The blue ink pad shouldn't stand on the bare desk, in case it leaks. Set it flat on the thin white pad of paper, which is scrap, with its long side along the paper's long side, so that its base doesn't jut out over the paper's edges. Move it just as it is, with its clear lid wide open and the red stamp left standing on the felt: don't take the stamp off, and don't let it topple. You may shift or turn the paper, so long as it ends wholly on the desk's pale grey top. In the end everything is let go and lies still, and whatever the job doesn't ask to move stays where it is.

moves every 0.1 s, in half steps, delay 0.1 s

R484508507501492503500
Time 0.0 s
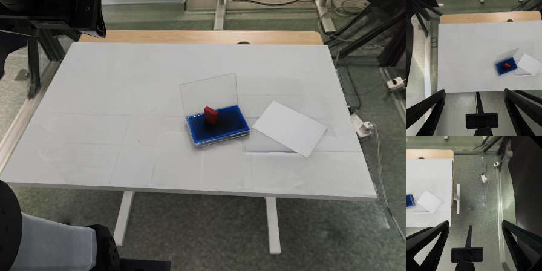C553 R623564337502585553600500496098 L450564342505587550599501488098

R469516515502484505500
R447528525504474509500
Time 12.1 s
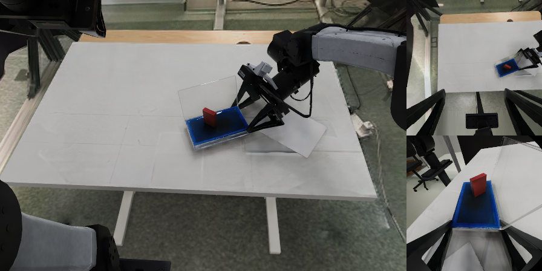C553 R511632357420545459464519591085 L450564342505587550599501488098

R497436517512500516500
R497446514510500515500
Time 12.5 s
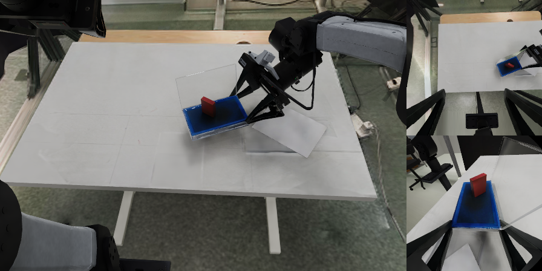C553 R510624358419543461463513592085 L450564342505587550599501488098

hold
R503510502
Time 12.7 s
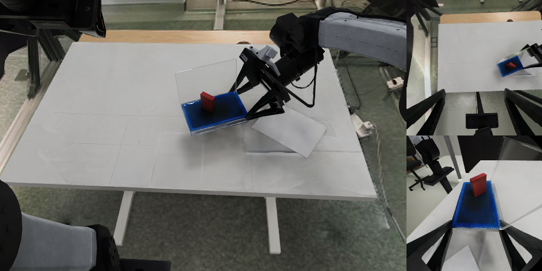C553 R510622358418541461462512592085 L450564342505587550599501488098

R503512502
R503514499
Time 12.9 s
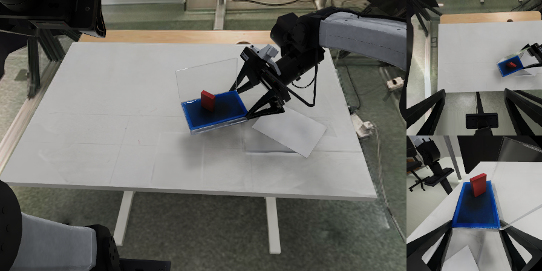C553 R510621358417540461462511592085 L450564342505587550599501488098

R501514498
R501512498
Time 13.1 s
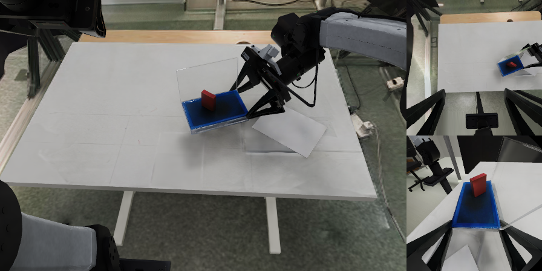C553 R511622358417540461462511592085 L450564342505587550599501488098

R500508500
R500508500
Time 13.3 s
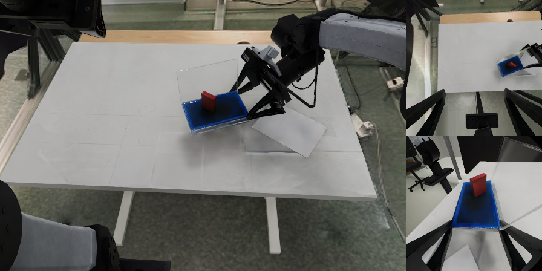C553 R511622358417540461462511592085 L450564342505587550599501488098

R501508498
R500508500
R500494500498502503500
R502480501500504509500
R505468503503506511500
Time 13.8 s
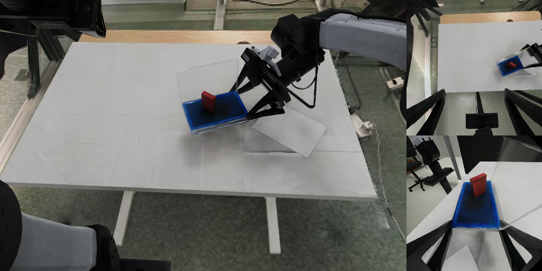C553 R511624358417539461462512592085 L450564342505587550599501488098

R508446509507510511500
R510432515512514511500
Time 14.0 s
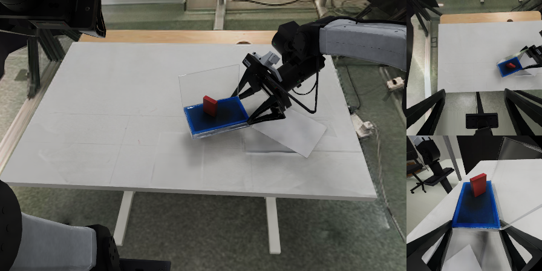C553 R512625357416538461463514592085 L450564342505587550599501488098

R510432515515516511500
R514448512511518509500
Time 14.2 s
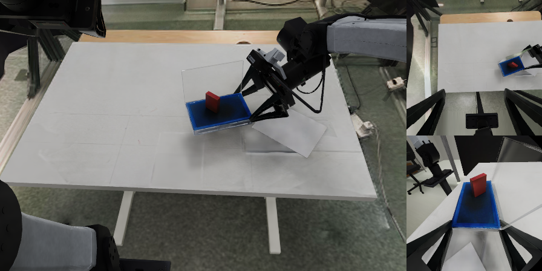C553 R513620357414538466467511594085 L450564342505587550599501488098

R516464512508518507500
R520474509506520506500
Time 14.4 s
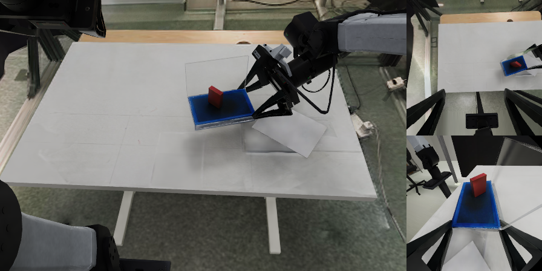C553 R515619357412537469471510595085 L450564342505587550599501488098

R524474511507522504500
R526470510509524505500
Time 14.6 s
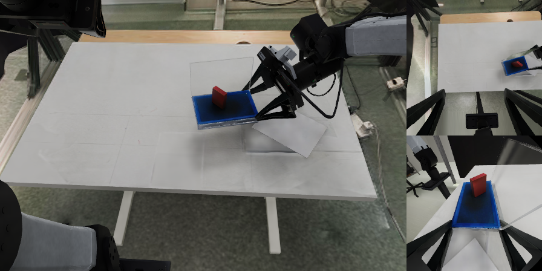C553 R517620356411536472475512596085 L450564342505587550599501488098

R526466515513526505500
R528468516514528503500
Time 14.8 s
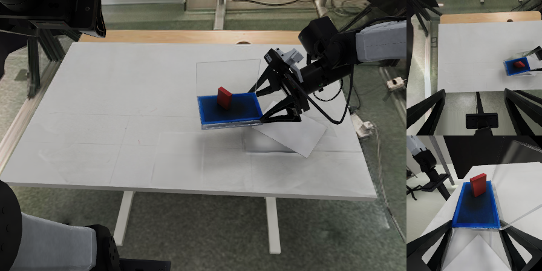C553 R520619354409535477480513597085 L450564342505587550599501488098

R531472518514532503500
R535476520513534501500
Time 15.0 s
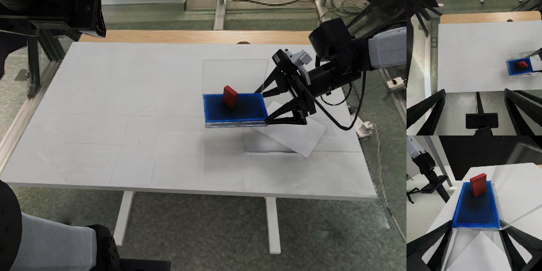C553 R523618353408534482486513598085 L450564342505587550599501488098

R537476521513538501500
R540474523516540500500
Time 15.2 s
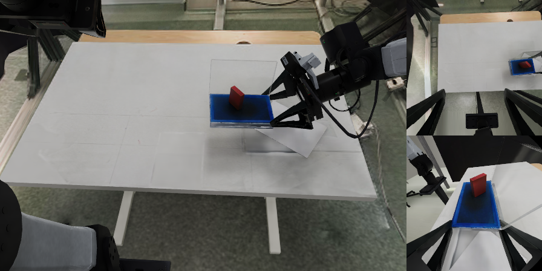C553 R526619352407534488493514599085 L450564342505587550599501488098

R542474524516542500500
R546472524516546500500
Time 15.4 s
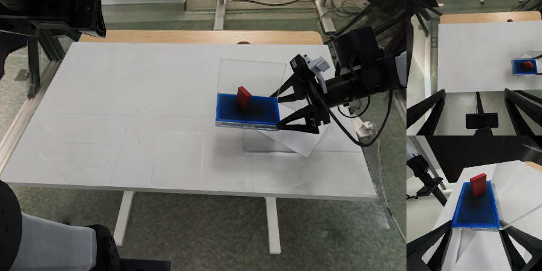C553 R529619351406535494499514599085 L450564342505587550599501488098

R550472526516550500500
R556474523516554500500
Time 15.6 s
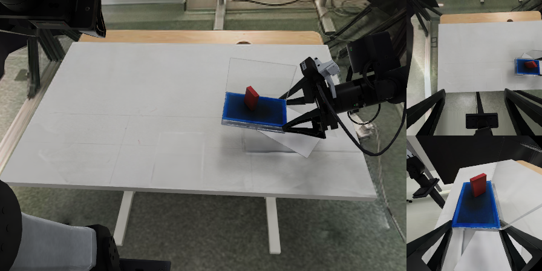C553 R534619349407535504510515598085 L450564342505587550599501488098

R560472525516558500500
R563472526518560501500
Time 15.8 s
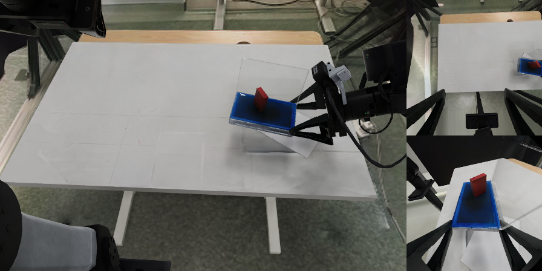C553 R539619347408536514521516597085 L450564342505587550599501488098

R566470526518562501500
R560482527518558501500
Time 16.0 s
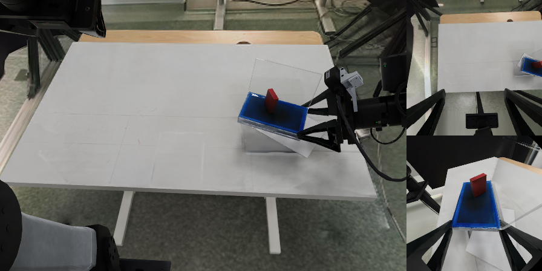C553 R544620346411537525532516593085 L450564342505587550599501488098

R554496526516552500500
R541508530514540496500
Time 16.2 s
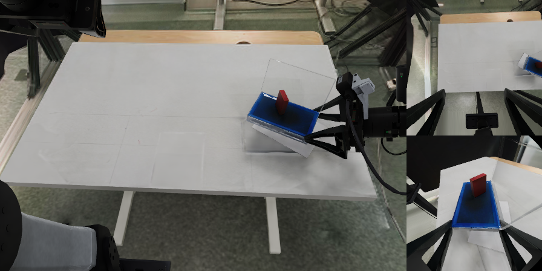C553 R548621344414538533542516589085 L450564342505587550599501488098

R530512528512530495500
R521506532512524495500
